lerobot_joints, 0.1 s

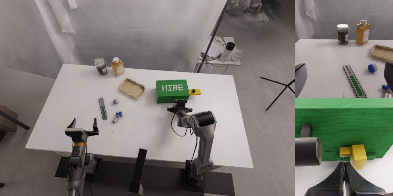R joints 35 117 -37 25 -40 -9, 416 -221 32, 82 1 -58, 2 -100 1, 0. L joints 4 2 -4 4 15 -3, 185 322 215, 98 10 -14, 9 -99 -5, 100. Camera -150 -30 1059, 51 2 -86, 6 -100 1
{"right_j1.pos": 35.2, "right_j2.pos": 117.1, "right_j3.pos": -36.7, "right_j4.pos": 25.0, "right_j5.pos": -39.8, "right_j6.pos": -9.0, "right_grip.pos": 0, "left_j1.pos": 4.1, "left_j2.pos": 1.9, "left_j3.pos": -3.8, "left_j4.pos": 3.6, "left_j5.pos": 14.5, "left_j6.pos": -3.2, "left_grip.pos": 100}

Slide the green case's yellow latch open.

{"right_j1.pos": 31.6, "right_j2.pos": 117.8, "right_j3.pos": -37.0, "right_j4.pos": 19.9, "right_j5.pos": -40.0, "right_j6.pos": -6.9, "right_grip.pos": 0, "left_j1.pos": 4.1, "left_j2.pos": 1.9, "left_j3.pos": -3.8, "left_j4.pos": 3.6, "left_j5.pos": 14.5, "left_j6.pos": -3.2, "left_grip.pos": 100}
